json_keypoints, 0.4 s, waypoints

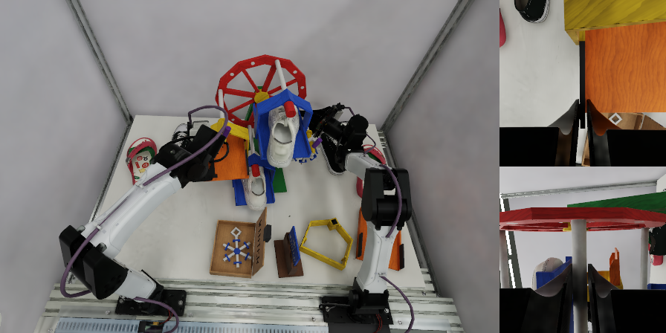R 554 -136 264, 60 79 13, -4 19 -98, 14. L 323 168 238, 65 10 -76, 14 -99 -1, 5. Camera -127 33 931, 57 0 -82, 3 -100 3
{"right": {"points": [481.7, -230.4, 248.2, 554.4, -138.9, 280.2, 553.2, -132.6, 246.8]}, "left": {"points": [245.2, 156.2, 329.1, 324.4, 155.5, 238.1, 321.0, 180.1, 238.3]}}

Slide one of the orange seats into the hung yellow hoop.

{"right": {"points": [480.9, -226.6, 238.5, 553.3, -133.1, 261.6, 552.3, -129.7, 241.9]}, "left": {"points": [250.1, 155.4, 329.0, 332.1, 135.9, 238.4, 324.0, 195.3, 238.1]}}
